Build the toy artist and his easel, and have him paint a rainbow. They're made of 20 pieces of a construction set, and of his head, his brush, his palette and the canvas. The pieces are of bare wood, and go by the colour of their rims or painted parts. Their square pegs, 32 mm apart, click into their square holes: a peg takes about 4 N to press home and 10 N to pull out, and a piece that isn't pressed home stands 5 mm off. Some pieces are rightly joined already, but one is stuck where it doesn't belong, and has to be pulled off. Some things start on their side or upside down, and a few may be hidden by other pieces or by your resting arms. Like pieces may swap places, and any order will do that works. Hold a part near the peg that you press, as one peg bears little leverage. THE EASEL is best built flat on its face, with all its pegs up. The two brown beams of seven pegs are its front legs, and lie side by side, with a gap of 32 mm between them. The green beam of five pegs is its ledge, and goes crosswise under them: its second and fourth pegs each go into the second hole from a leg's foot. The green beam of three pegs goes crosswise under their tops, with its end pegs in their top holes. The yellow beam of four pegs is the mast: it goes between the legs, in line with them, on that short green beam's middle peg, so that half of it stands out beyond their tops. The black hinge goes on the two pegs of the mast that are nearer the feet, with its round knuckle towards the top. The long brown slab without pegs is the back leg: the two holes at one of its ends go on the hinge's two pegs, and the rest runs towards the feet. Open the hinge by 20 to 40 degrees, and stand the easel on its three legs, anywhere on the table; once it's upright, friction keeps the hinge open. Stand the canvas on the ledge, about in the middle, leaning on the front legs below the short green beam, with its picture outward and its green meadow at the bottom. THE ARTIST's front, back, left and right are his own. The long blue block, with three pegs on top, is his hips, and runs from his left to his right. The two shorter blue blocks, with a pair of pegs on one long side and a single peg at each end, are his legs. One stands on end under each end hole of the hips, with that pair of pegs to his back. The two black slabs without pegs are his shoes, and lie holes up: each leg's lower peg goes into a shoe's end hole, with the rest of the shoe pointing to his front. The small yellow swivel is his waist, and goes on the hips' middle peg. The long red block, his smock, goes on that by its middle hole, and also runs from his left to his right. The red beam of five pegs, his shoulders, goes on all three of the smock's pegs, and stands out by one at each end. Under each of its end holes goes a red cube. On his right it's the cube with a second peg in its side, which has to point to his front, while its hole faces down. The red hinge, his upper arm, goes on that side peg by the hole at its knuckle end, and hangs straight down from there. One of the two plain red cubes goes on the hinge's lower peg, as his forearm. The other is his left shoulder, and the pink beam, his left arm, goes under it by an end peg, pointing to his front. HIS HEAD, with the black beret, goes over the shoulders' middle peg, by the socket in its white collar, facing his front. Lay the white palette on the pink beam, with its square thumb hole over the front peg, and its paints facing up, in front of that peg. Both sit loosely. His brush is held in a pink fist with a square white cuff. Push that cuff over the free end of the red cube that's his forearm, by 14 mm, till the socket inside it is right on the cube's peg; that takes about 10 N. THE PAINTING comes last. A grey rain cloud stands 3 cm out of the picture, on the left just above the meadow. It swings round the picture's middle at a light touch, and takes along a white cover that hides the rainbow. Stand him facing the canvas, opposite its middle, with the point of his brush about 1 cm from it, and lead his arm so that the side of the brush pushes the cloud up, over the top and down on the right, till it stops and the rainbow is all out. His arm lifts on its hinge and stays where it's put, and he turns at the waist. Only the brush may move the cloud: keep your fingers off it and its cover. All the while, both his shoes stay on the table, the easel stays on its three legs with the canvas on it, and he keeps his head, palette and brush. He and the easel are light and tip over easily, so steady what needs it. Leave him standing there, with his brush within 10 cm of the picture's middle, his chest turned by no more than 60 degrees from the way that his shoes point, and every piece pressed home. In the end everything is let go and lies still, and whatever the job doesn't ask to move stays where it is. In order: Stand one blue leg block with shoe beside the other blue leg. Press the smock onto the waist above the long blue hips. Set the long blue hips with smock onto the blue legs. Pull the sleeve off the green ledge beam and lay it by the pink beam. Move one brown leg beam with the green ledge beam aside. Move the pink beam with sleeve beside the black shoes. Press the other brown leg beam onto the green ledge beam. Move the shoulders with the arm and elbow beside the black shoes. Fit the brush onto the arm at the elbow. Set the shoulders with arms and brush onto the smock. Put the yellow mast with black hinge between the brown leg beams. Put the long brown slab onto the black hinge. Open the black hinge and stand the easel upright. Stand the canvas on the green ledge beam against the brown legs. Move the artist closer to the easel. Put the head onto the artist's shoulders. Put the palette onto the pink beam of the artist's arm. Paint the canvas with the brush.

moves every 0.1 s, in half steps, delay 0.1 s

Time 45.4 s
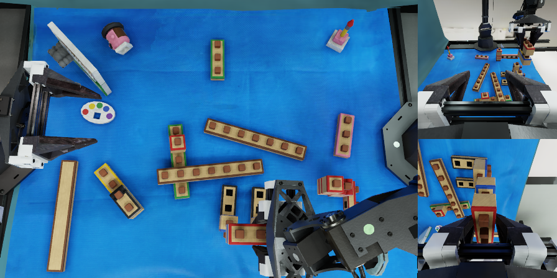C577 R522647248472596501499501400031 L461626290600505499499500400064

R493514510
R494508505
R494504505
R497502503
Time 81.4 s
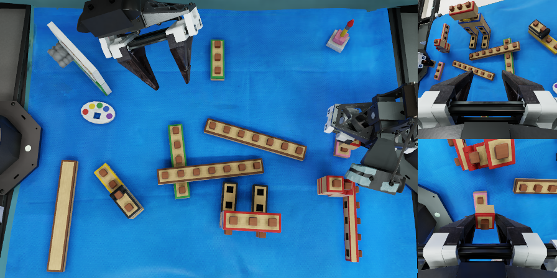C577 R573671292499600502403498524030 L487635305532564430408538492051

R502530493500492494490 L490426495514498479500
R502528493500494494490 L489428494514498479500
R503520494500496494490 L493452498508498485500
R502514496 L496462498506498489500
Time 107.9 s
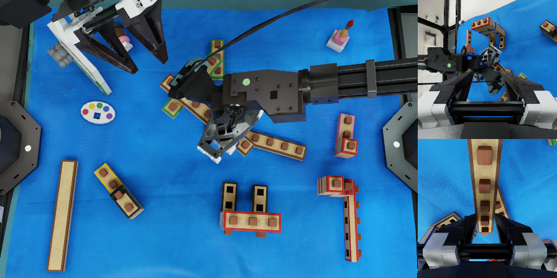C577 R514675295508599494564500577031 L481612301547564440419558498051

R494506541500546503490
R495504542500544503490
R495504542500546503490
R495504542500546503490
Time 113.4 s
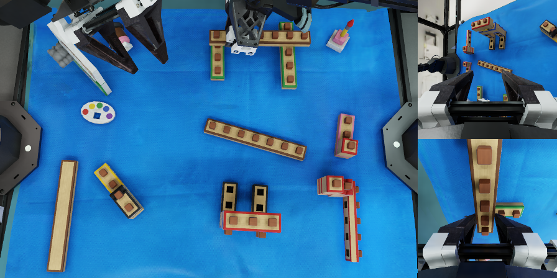C577 R513679352473596500502500400031 L481612301547564440419558498051

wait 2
R500500494503498500490
R499502490507496502490
R496502487507496502490
R493494490506498503490
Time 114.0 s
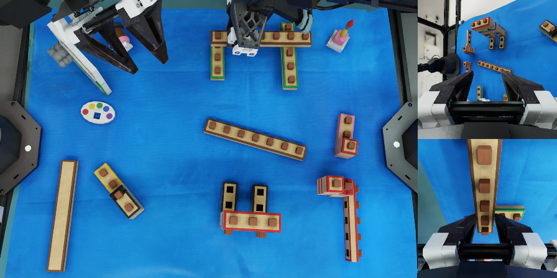C577 R514680353474597501502501400031 L481612301547564440419558498051

R493494490
R497498497501500501490
R500498500
hold
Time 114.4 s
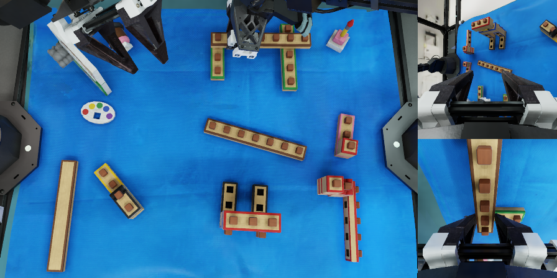C577 R514681352474596502502502400031 L481612301547564440419558498051

R497496497
R499498496
R497496497
R499498496
R497496497
R497496497
R499496499
R499496499
R499496499
R499494499
R499496499
R497496497
R499496499
R499496499
R490492495
R488490492500498503490
R482484492
R482484492
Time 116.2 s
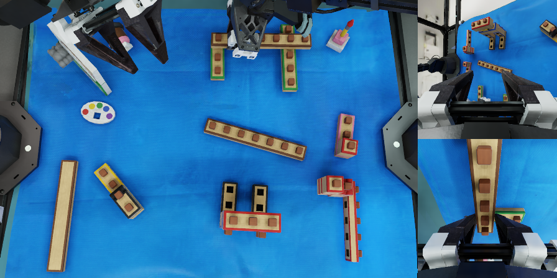C577 R514681352474597501501502400031 L481612301547564440419558498051

R486488497
R496494501
R500496506501500501490
R500498503
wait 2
R499496501
R499496501
hold
R499496501
R499496501
hold
R496494504
R493490507
R496494504
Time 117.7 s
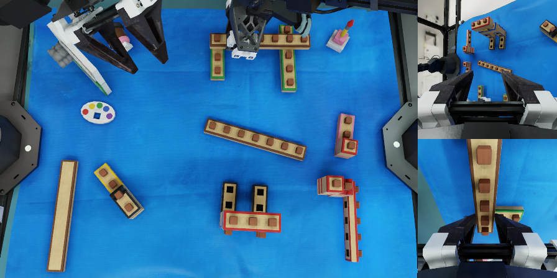C577 R514681352474596501502502400031 L481612301547564440419558498051

R500498506
R501498504
hold
hold
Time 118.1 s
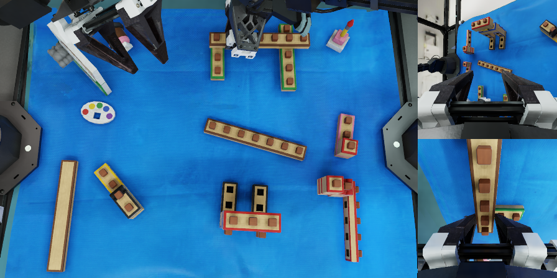C577 R513680352473596501502502400031 L481612301547564440419558498051

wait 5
R499496501
hold
hold
hold
hold
R500504500499500499490
R500510500
R500514497497500497490
R500518497
R501520499
R500522500
R501524499
R504520499
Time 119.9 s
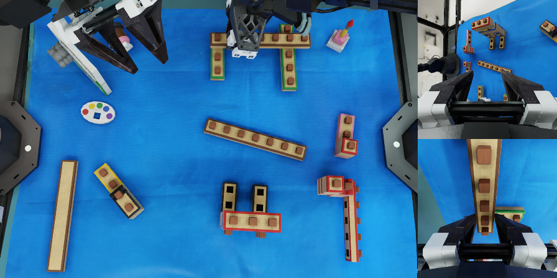C577 R514681352474596501502502400031 L481612301547564440419558498051

R504514499
R503514497
R503514497
R503514497
R503514497
R501514499
R503514497
R503514497
R503514497
R504514499
R503514497
R503514497
R503514497
R503512497
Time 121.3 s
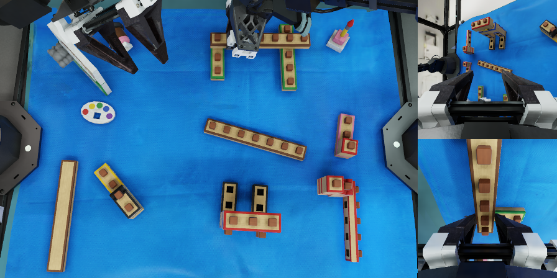C577 R514682352474597501502502400031 L481612301547564440419558498051

R501508499
R501508499
R501508499
R501510499
R503510497
R501508499
R501508499
R501508499
R501508499
R501508499
R493478498501498501490
R485446498504500504490
R474430489507498505490
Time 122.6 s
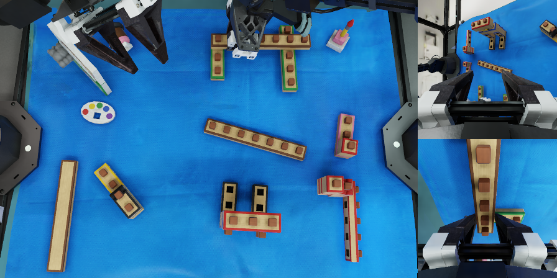C577 R515682352475597500502501400031 L481612301547564440419558498051

R462418483511494509490
R460422474511492509490
R463430474511494509490
R479464489505496506490
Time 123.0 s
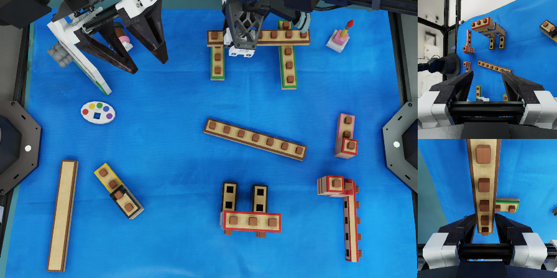C577 R512675350476597502504503400031 L481612301547564440419558498051

R492486500504500504490
R497502508501502504490
R502508511500502503490
R507514507
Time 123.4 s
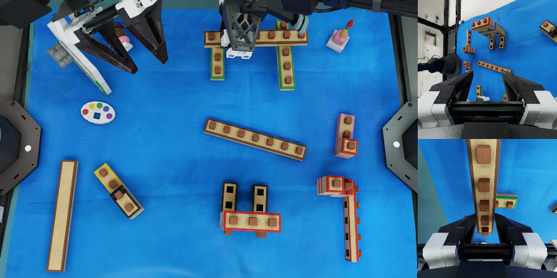C577 R510674349475597503505504400031 L481612301547564440419558498051

R505510506500502500490
R505508506
R503508506500502500490
R505508509
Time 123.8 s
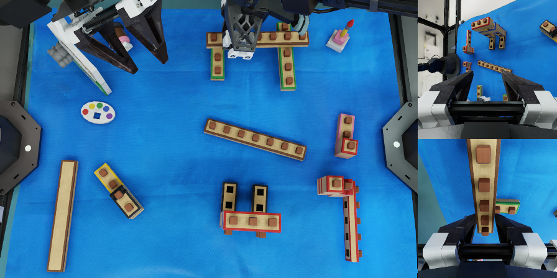C577 R512677350476597502504504400031 L481612301547564440419558498051

R505508509500502500490
R503500506
R500492503
R499490501
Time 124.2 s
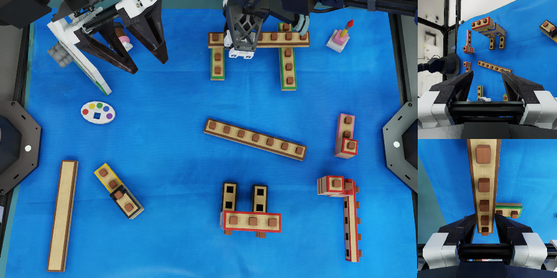C577 R513679351477597502503503400031 L481612301547564440419558498051

R500492503
R499490501
R499490501
R499488501
R499490501
R497488500
R499490501
R499490501
R497490500
R499490501
R497490500
R499492501
R497490500
R499490501
R497488500
R499490501
R497492503
R497492503
R497492500
R499494501
R499494501
R497494503
R499494501
R499494501
R499494501
R499496501
R497494503
R499494501
R500502503500502503490
R501506504
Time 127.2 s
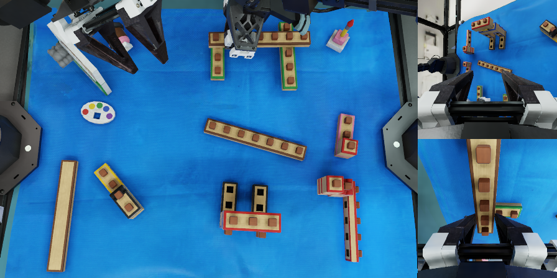C577 R513678351477597502503503400031 L481612301547564440419558498051

R503512506
R504510507
R504512504499504501490
R504512507
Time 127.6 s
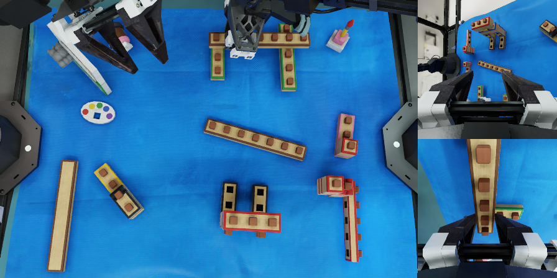C577 R513680351475597502502503400031 L481612301547564440419558498051

R504506504
R506502503
R504502502
hold
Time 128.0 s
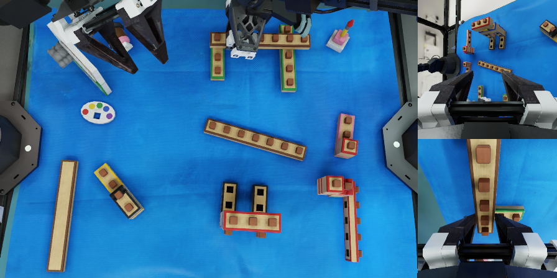C577 R514680352475597502501503400031 L481612301547564440419558498051

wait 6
R501506499500500497490
R501514499
R502518496499500496490
R499520496
R499522499
